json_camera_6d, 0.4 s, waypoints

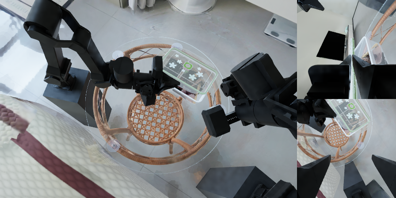R 206 26 518, -11 3 99, 93 -35 11, 85. L 92 -51 670, 99 7 9, -11 57 82, 1. Camera 721, 0 -33 -94
{"right": {"position": [0.206, 0.026, 0.518], "rotation": [-0.354, -0.935, -0.009, 0.929, -0.353, 0.111], "gripper": 0.085}, "left": {"position": [0.092, -0.051, 0.670], "rotation": [-0.005, 0.822, -0.569, -0.108, 0.566, 0.818], "gripper": 0.001}}

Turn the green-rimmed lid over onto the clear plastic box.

{"right": {"position": [0.213, 0.024, 0.522], "rotation": [-0.298, -0.955, 0.006, 0.950, -0.296, 0.102], "gripper": 0.086}, "left": {"position": [0.091, -0.046, 0.674], "rotation": [-0.005, 0.838, -0.546, -0.095, 0.544, 0.834], "gripper": 0.000}}
